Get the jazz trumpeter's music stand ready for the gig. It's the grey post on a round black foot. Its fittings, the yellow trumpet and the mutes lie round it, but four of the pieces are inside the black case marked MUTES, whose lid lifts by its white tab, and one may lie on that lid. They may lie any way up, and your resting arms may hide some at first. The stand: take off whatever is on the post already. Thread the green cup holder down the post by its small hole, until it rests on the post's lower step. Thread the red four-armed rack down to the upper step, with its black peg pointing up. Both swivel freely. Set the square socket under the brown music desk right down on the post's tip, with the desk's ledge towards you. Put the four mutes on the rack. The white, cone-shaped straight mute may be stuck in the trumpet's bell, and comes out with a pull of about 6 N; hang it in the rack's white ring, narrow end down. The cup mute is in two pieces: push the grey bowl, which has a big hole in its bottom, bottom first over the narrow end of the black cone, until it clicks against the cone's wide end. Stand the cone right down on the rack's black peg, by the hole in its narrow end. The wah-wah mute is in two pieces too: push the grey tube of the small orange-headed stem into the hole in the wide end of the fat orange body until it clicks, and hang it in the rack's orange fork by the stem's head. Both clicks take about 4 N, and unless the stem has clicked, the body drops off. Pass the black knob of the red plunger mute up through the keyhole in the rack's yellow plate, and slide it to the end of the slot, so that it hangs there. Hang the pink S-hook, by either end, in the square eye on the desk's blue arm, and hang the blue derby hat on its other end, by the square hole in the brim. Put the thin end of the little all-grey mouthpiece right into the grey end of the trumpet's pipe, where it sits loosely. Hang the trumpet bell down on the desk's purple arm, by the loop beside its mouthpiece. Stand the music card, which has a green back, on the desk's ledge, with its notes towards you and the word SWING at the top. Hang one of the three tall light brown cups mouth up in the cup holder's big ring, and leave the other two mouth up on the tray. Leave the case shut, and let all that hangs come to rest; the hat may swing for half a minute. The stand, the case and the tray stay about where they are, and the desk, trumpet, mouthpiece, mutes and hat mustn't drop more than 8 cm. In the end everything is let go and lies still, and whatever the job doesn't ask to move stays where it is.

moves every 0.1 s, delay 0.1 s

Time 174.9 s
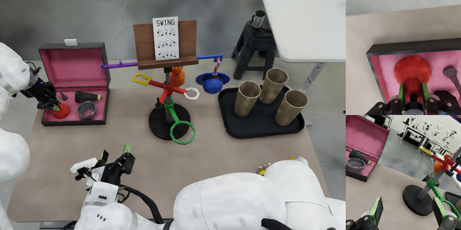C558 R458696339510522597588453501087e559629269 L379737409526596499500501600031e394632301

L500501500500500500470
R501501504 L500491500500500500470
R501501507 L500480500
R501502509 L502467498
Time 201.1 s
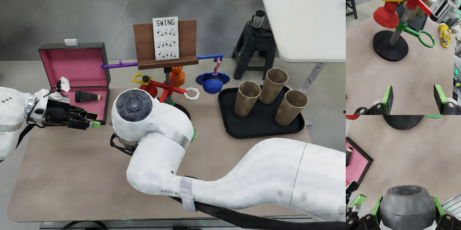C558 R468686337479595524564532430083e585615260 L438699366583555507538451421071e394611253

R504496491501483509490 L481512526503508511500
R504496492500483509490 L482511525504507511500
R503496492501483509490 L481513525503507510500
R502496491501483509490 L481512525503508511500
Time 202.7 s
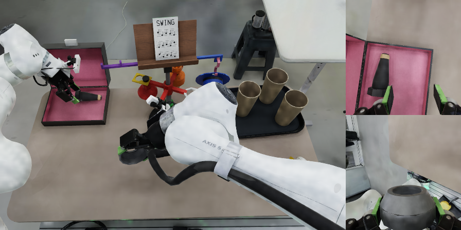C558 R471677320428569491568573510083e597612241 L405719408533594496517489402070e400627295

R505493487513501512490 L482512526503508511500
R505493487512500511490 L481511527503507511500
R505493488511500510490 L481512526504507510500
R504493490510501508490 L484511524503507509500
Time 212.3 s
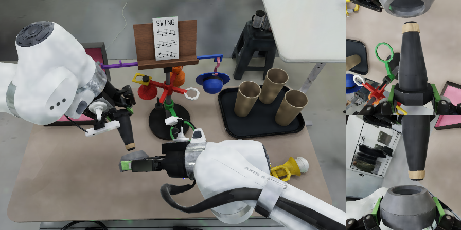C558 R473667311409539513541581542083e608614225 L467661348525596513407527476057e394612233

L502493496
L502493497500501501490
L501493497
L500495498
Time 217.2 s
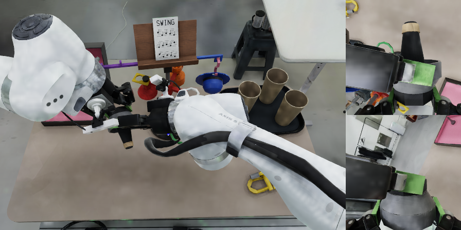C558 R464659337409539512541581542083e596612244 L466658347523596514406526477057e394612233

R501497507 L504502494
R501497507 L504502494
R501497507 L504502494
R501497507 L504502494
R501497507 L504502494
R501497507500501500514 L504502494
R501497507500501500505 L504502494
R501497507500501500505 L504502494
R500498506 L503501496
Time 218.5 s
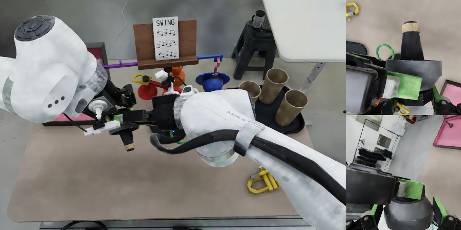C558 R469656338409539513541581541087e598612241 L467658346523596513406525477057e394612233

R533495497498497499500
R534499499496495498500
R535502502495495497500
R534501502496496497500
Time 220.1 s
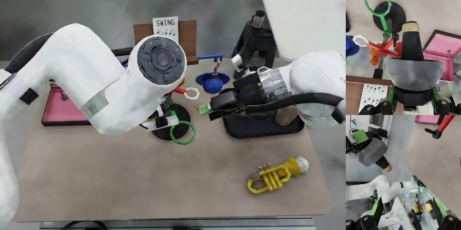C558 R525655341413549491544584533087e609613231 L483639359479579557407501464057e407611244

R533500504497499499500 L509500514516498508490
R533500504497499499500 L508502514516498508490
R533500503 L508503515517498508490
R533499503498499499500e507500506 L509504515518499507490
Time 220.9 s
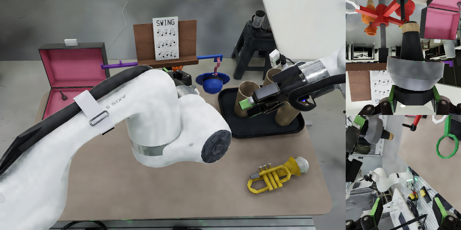C558 R553655344416552486547584527087e612613234 L490641370464538585408499461057e413612249

R534500503 L502502510509500502490
R534499502498500499500 L501503509507500502490
R533499503497500499500 L498505508504499501490
R533499504497501499500 L497506508
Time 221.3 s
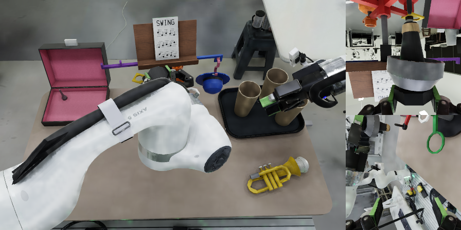C558 R567655345416552485548584523087e613612237 L491642374463526589408501461057e414612252

R533499503 L497505508
R533499502499501500500 L498504507
R533499502498501500500 L497505507
R533500503498501500500 L497505506
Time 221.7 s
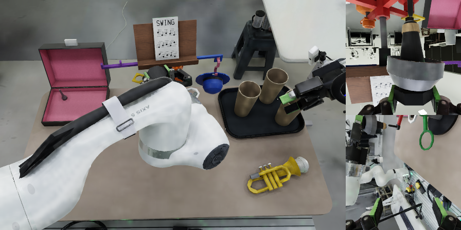C558 R580655347416552485549585520087e613612241 L490645377462526589408501461057e415612254

R533499503498502499500 L498502504
R534499502498502500500
R534498501498502500500
R533499502498502500500
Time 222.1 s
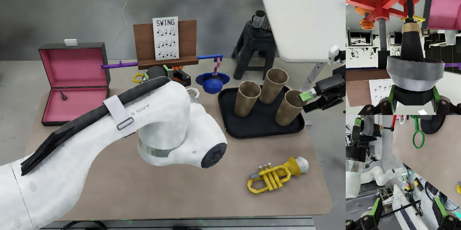C558 R595655348416552487550585515087e614612246 L490646378462526589408501461057e415612254

R530499502499502500500
R525499501499502501500
R521499500499502501500
R511499500
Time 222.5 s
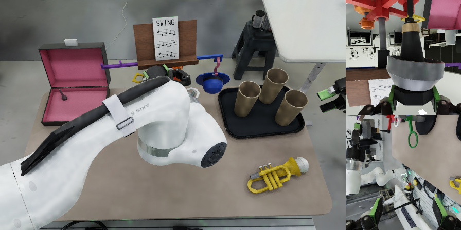C558 R606655348415552489550586511087e615612250 L489646378462525589408501460057e415612255

R509499501500501500500
R509499501
R511499500499502500500
R509499499
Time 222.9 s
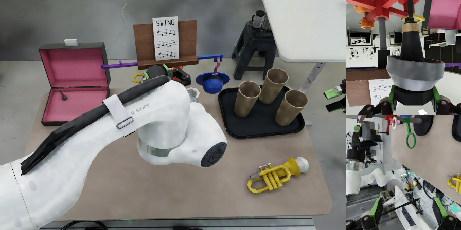C558 R610655349415552490551586510087e615612252 L489646378462525589408501460057e415612255

R508499500
R508499500
R508500500500501501500
R507500500
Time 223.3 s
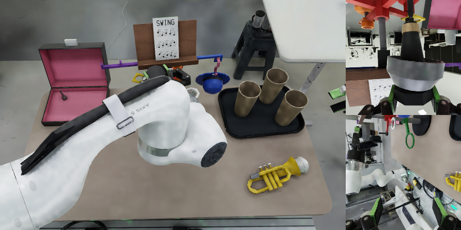C558 R614655349415551490551586508087e615613253 L489646378462525589408501460057e415612255

R504499500
hold
hold
hold
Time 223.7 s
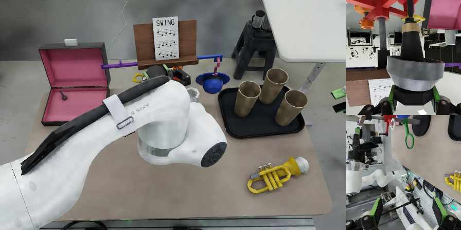C558 R615655349414551491550586508087e616613254 L489646378462525589408501460057e415612255

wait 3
L500502500
L499503500
L499506500
L499507500
L499506500
L500506500
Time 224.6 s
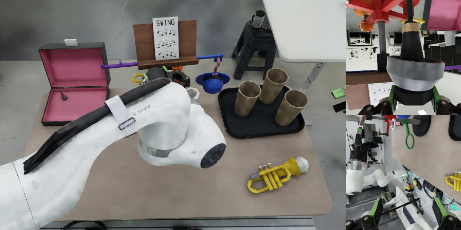C558 R615655349414551491550586508087e616613254 L489648378462525589408501460057e415612255

L500506499
L500506500
L500506500
L501507500
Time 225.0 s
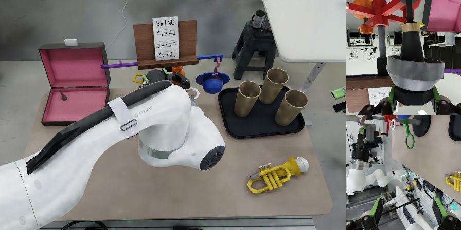C558 R615655349414551491550586508087e616613254 L489650378462525589408501460057e415613255

L500506500
L500506499
L500506499
L500506499
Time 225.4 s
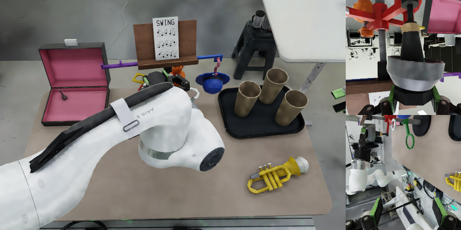C558 R615655349414551491550586508087e616613254 L489652378462526589408501460057e415613256

L500506500
L500506500
L500506500
L501506500
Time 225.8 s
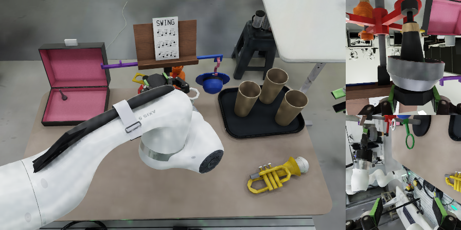C558 R615655349414551491550586508087e616613254 L489655378462525589408501460057e415613256

L501506499
L500506499
L500506500
L500506500
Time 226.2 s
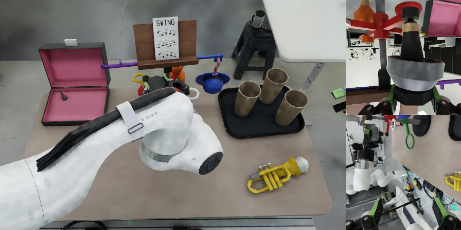C558 R615655349414551491550586508087e616613254 L489657378462525589408501460057e415613257

L500506500
L500503499
hold
hold
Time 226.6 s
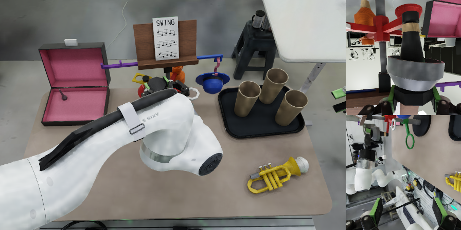C558 R615655349414551491550586508087e616613254 L489659378462525589408501460057e416613257

hold
L500501499499500500514
L500501499499500500514
L500501499499500500514
L500500500500500500507
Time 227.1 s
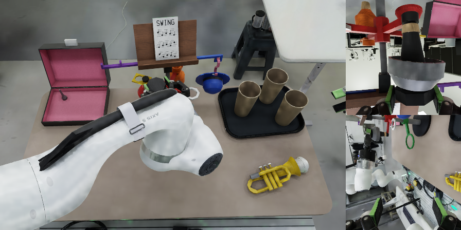C558 R615655349414551491550586508087e616613254 L489659378462526589408501460067e416613257

hold
hold
L503497491
L507494482
L512494473
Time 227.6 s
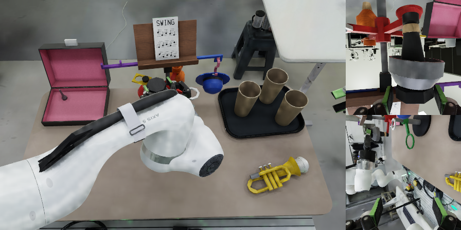C558 R615655349414551491550586508087e616613254 L490658376462526589408501461071e416613257

L515496472
L518504481498501501500
L521510489497502501500
L523516493497503502500
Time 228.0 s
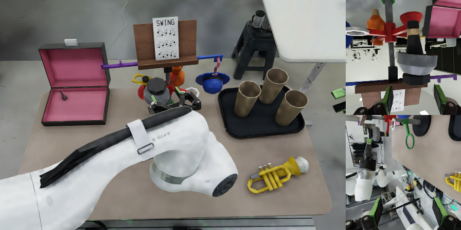C558 R615655349414551491550586508087e616613254 L497658366463527589407500462071e417613255

L525516490497504502500
L527514487497505502461
L526514489497505502461
L527515490497506502464
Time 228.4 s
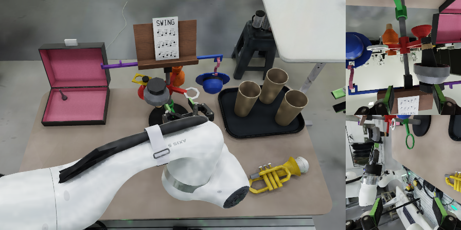C558 R615655349414551491550586508087e616613254 L508665361469530590405495469063e420614259

L527516490496507502475
L527515489496509502485
L526515489495510502495
L527517489495511502500
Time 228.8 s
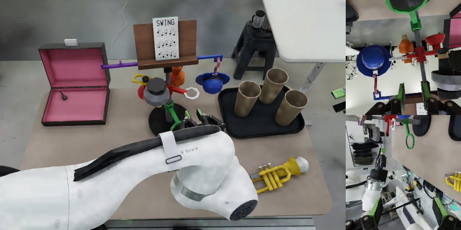C558 R615655349414551491550586508087e616613254 L519672356479535591402491481032e423616262

L526517490495511502500
L526518490495512502500
L526517490495513502500
L527517490494514501500
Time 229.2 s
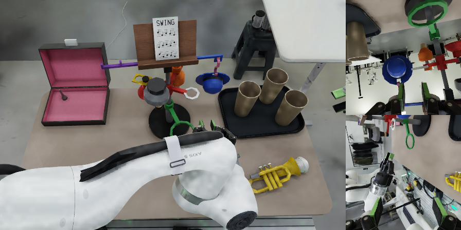C558 R615655349414551491550586508087e616613254 L531679351494542591401487499032e424616264

L526518491494514501500
L526519491494515502500
L526518491494516502500
L527518491494516501500
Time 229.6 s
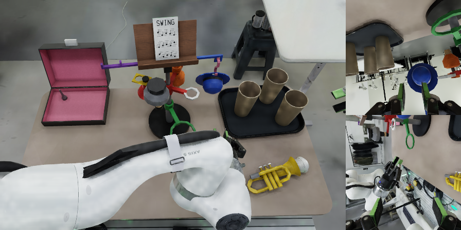C558 R615655349414551491550586508087e616613254 L542687346512550586404485522032e424617265

L526518492494516501500
L527520491494517501500
L527519492494517501500
L527519493494517501500
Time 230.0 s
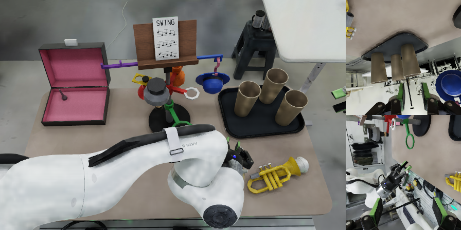C558 R615655349414551491550586508087e616613254 L554695341532558575413487547032e425618270

L527519493494517501500
L527519494494517501500
L527519494494517501500
L528520494494517501500
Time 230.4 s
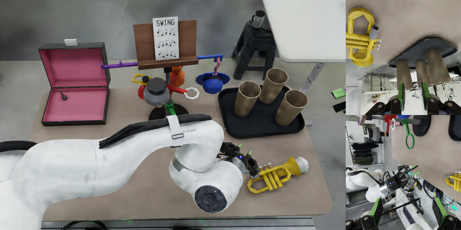C558 R615655349414551491550586508087e616613254 L565703337548564560428490568032e427623279

L527520493495516501500
L527519493495516501500
L527519493495517501500
L527519495494517502500
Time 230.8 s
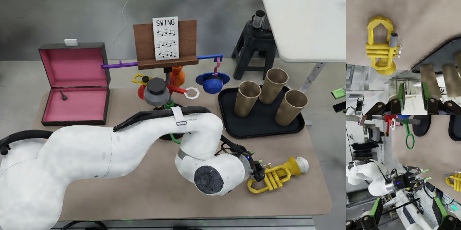C558 R615655349414551491550586508087e616613254 L576712333559569541447495585032e431632290

L526520495494516502500
L517511496497509501500
L514509497498508500500
L514507496498509501500
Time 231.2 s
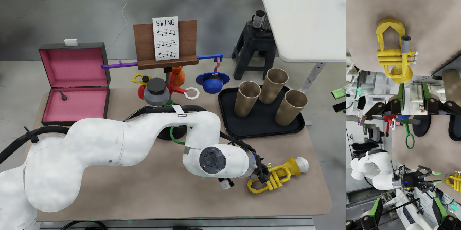C558 R615655349414551491550586508087e616613254 L585719331564572525464500593032e434644301

L516512497496509501500
L512513502498505500500
L509507501
L508505500
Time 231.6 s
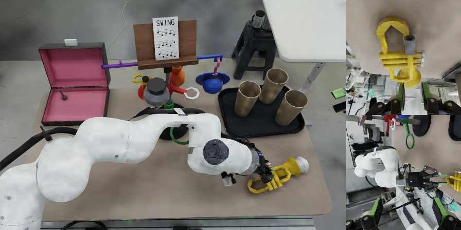C558 R615655349414551491550586508087e616613254 L590723330566573516474502596032e436651306

L507507502
L506507504
L506506503500501501500e503513507
L506506501e503514507
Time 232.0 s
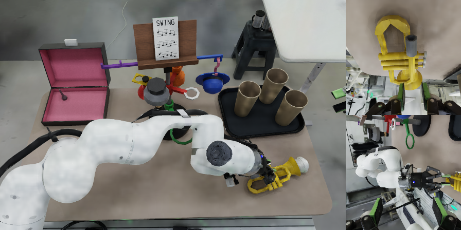C558 R615655349414551491550586508087e616613254 L592725330566573516474502597032e439653306

L505506502
L503503502
hold
hold
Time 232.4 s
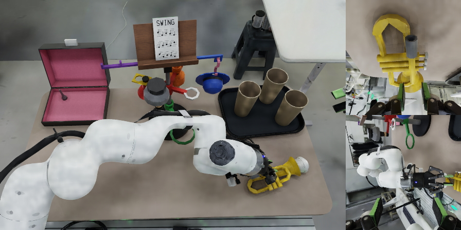C558 R615655349414551491550586508087e616613254 L594727331566574516475502597032e439657308

hold
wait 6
L506506502499501499500
L511511503
L513513503498501499500
